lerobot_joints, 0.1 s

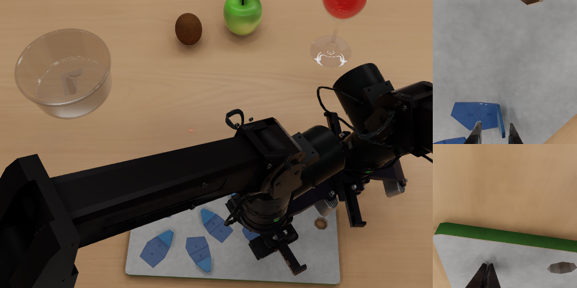R joints 22 104 66 -41 -18 107, 309 -116 24, 1 36 -93, -99 -11 -5, 0. L joints -57 121 95 -64 -2 5, 228 -28 36, -1 1 -100, -87 -49 0, 20. Camera 3 2 722, 48 4 -88, 2 -100 -4
{"right_j1.pos": 22.3, "right_j2.pos": 103.6, "right_j3.pos": 66.2, "right_j4.pos": -41.5, "right_j5.pos": -17.9, "right_j6.pos": 106.8, "right_grip.pos": 0, "left_j1.pos": -56.6, "left_j2.pos": 121.0, "left_j3.pos": 95.4, "left_j4.pos": -64.1, "left_j5.pos": -1.8, "left_j6.pos": 4.8, "left_grip.pos": 23}

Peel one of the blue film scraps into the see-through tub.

{"right_j1.pos": 22.9, "right_j2.pos": 105.4, "right_j3.pos": 65.6, "right_j4.pos": -39.6, "right_j5.pos": -16.6, "right_j6.pos": 106.7, "right_grip.pos": 0, "left_j1.pos": -56.6, "left_j2.pos": 120.8, "left_j3.pos": 95.0, "left_j4.pos": -63.9, "left_j5.pos": -1.4, "left_j6.pos": 5.3, "left_grip.pos": 21}
